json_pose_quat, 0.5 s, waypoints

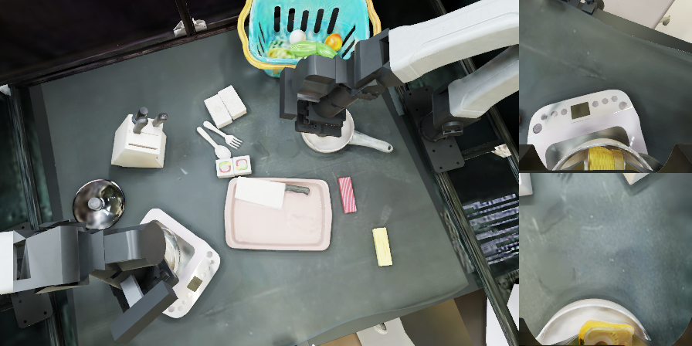R 95 -232 19, 11 28 -95, 93 -36 0, 53. L -89 197 72, -47 -18 -87, -36 93 1, 46. Camera -116 -4 723, 21 -8 -97, -34 -94 0
{"right": {"position": [0.095, -0.232, 0.019], "rotation": [0.086, -0.815, -0.558, -0.128], "gripper": 0.053}, "left": {"position": [-0.089, 0.197, 0.072], "rotation": [0.254, 0.180, -0.949, 0.045], "gripper": 0.046}}

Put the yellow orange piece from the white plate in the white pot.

{"right": {"position": [0.094, -0.231, 0.053], "rotation": [0.088, -0.818, -0.555, -0.128], "gripper": 0.043}, "left": {"position": [-0.087, 0.198, 0.106], "rotation": [0.254, 0.180, -0.949, 0.044]}}
